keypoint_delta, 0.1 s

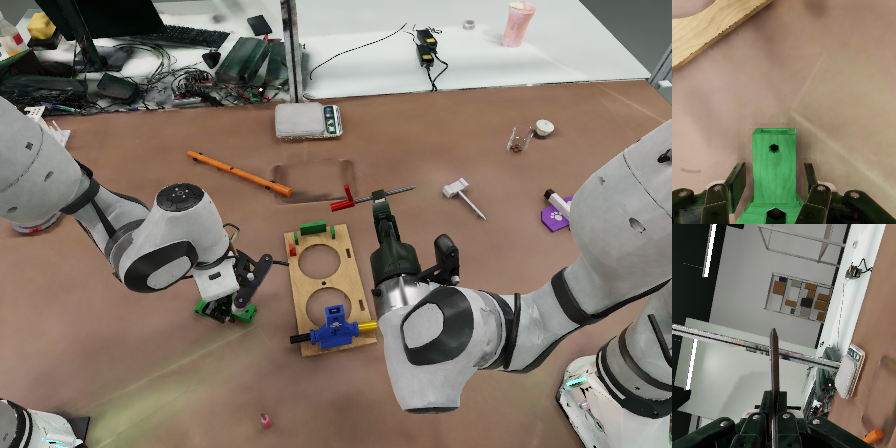R 73 564 499, -12 -4 99, 25 97 6, 7. L -217 839 433, 5 100 -3, -38 -1 -92, 52. Camera 857, 0 79 62, 100 0 0

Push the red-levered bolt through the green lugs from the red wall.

R487511512486503496484487497 L499474502502500503498501494
